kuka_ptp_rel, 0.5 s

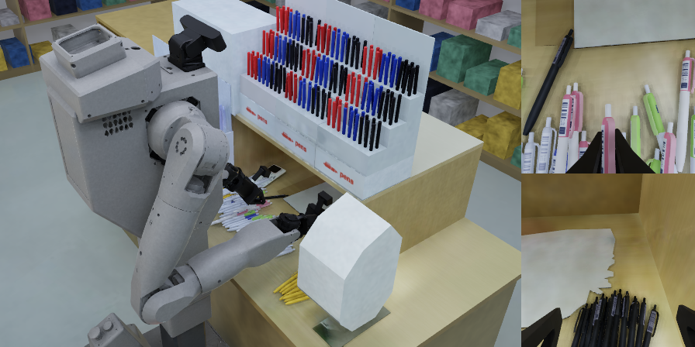R joints 30 -3 -3 126 -4 -25 1, 451 -243 159, 94 1 -33, 0 -100 -3, 89. L joints -15 25 -32 -122 46 45 -48, 400 78 64, 64 -9 -76, -14 -99 0, 10. Camera -575 -1241 1306, 49 66 -56, 81 -59 0

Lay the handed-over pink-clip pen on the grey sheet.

R: PTP_REL {A1 2.30, A2 4.10, A3 -3.27, A4 1.57, A5 -17.87, A6 -7.88, A7 6.88}
R: GRIP(27.4)
L: PTP_REL {A1 0.64, A2 -1.51, A3 4.16, A4 -0.32, A5 6.30, A6 -0.65, A7 4.45}
L: GRIP(4.1)
